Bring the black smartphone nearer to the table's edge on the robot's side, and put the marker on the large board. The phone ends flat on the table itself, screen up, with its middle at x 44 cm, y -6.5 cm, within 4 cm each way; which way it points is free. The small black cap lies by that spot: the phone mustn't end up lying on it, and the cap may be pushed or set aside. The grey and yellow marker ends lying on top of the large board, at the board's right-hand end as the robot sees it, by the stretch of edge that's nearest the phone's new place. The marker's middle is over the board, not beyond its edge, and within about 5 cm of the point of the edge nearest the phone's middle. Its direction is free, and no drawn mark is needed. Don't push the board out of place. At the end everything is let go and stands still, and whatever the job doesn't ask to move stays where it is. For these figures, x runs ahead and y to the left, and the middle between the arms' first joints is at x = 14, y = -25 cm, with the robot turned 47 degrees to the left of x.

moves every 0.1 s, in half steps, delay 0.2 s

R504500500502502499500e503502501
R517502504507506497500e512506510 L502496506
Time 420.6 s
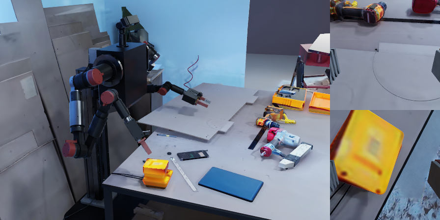C519 R479669592552583480516467407070e407666591 L570677776588534468465502406070e439666825

R533504503515512494500e523508517 L500496504
R549508505521518494500e537510525 L500496504
R562512506526524495500e552512530 L501496504
R574516509530526495500e559510538 L501498504
R583522516535528497500e567508543
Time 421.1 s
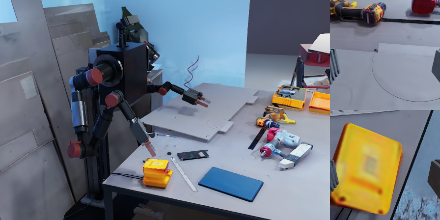C519 R488671591552584485499483402070e415668595 L570676776588534468465502406070e439666825

R591528526537532501500e577504550
R597532536536532504500e581498555
R600536550534530506500e583492561
R601536565531528510500e585486566
R599538580527526515500e586478568
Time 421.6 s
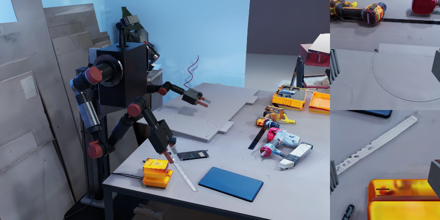C519 R513680597547588499467516407070e434667608 L570676776588534468465502406070e439666825

R593534593522522518500e582470570
R584532603515518518500e574466572
R574526611509516518500e567460575
R561520612502512516500e560456574
R550514610496508517500e553454572
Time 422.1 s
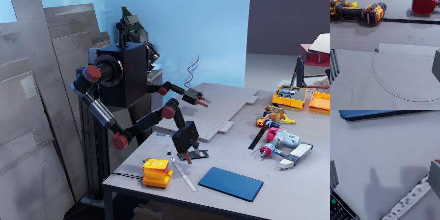C519 R536691621531595507443524422070e455659626 L570676776588534468465502406070e439666825

R541508604490506514500e545452569
R532502597486504509500e535454564
R523500585486500508500e526458558
R517496573485498506500e522460552
R512494560484500502500e515466546
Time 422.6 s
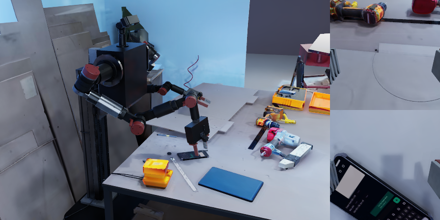C519 R545695646517598497435509425070e467648642 L570676776588534468465502406070e439666825

R509492548487498500500e510474537
R507492536491498499500e505480526
R504494522493498498500e502490516
R504496509e499498509
R504496505
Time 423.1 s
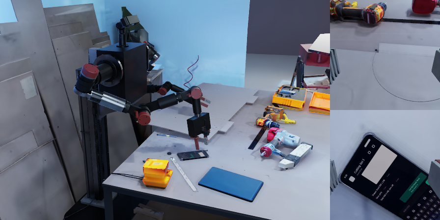C519 R546694657515598486434499425070e470641651 L570676776588534468465502406070e439666825

R502496506
R502498506
R504498505
R503498501
hold
hold
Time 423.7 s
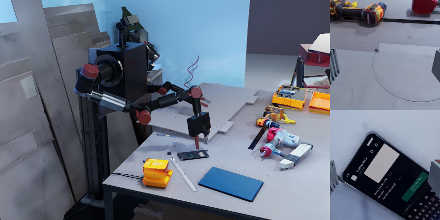C519 R547694657515598486435499424070e470641651 L570676776588534468465502406070e439666825

R506510498499500496500
R512520491496500495500
R513522489496500495500
R513522489495500493500
R510520492496500495500
R510520492496500495500
R512522491495500493500
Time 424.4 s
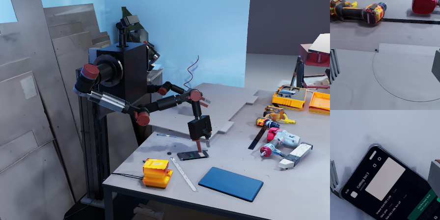C519 R550699655521596483435500424070e468643651 L570676776588534468465502406070e439666825

R510522492496500495500
R506520493
R505522496
R500522500
R496520501
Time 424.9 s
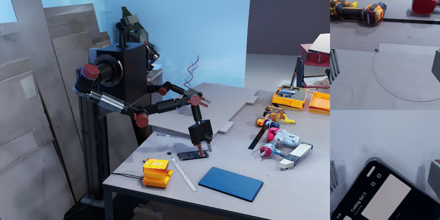C519 R552705654524595480435500424070e467645651 L570676776588534468465502406070e439666825

R490512508
R485502512500502500500
R480500514501510502500
R478502515501516504500
R483500513503512501500
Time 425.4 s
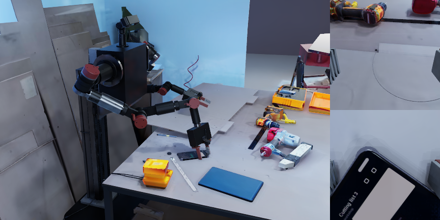C519 R549708655523595479432500426070e465646652 L570676776588534468465502406070e439666825

R484500515503514501500
R479502519503518503500
R485498516503514501500
R485500516501516502500
R482500522503520503500
